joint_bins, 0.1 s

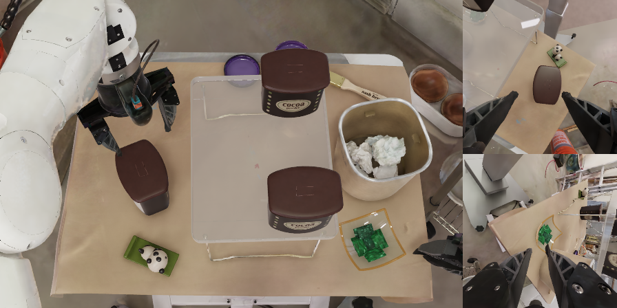R joints 76 -15 -125 -105 -42 -29 -18, 310 -303 69, 32 61 -72, 34 64 69, 23. L joints -24 -82 68 -53 -60 -49 -72, 492 150 177, -24 -11 -97, -48 88 2, 85. Camera 84 19 1054, 39 -1 -92, -3 -100 0

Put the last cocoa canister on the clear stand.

128 128 128 128 128 128 128 65 129 128 128 130 131 124 130 255
